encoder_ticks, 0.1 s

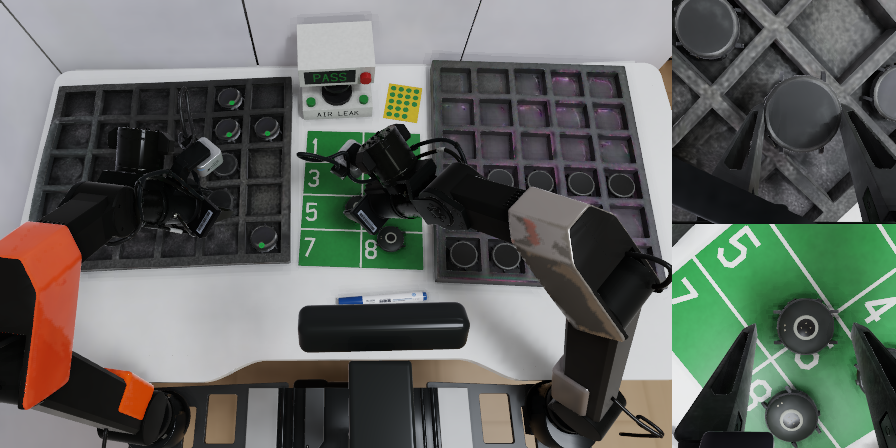R joints 45 116 -80 20 1 -7, 325 -11 57, 34 42 -84, 77 -64 0, 59. L joints -9 95 -56 21 -20 29, 320 221 72, 36 -39 -85, -69 -72 4, 46. Camera 9 25 790, 35 1 -94, -2 -100 -2
2558,3362,1143,2273,2064,1972,59,1951,3129,1410,2283,1823,2381,46

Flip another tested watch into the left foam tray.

2556,3364,1140,2276,2065,1972,60,1958,3114,1439,2255,1830,2401,34
